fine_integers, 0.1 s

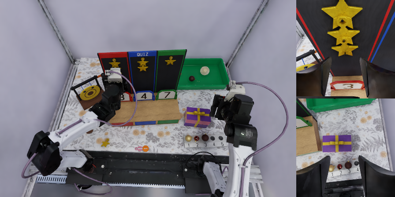R 226 -331 304, 82 -8 -57, -10 -99 0, 58. L 385 156 286, 99 9 -6, 9 -99 -5, 59. Camera -148 -20 999, 51 1 -86, 4 -100 1
22637,-33134,30450,27411,-1445,14328,5822,38451,15622,28631,-22235,-541,-20818,5941

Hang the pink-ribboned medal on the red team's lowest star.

21927,-31028,29242,27748,55,13881,5882,36702,15578,28647,-22232,-551,-20790,5912
